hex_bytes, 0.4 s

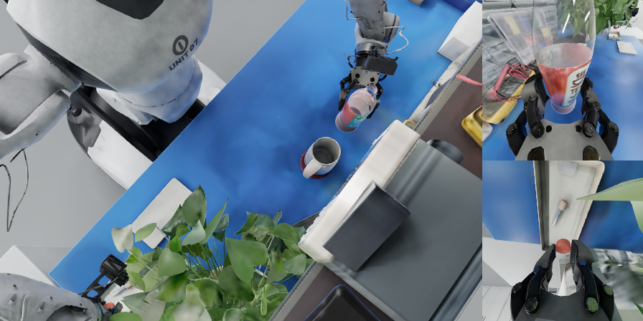R -318 982 -128, 1 100 0, 85 -1 -53, 26. L 295 946 361, -28 9 -96, -96 0 28, 65. Camera 1050, 0 97 23, 100 0 0

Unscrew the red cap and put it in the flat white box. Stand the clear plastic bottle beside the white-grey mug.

7387CF9AF8117F881BFFF78A79B7E8800800800C9F
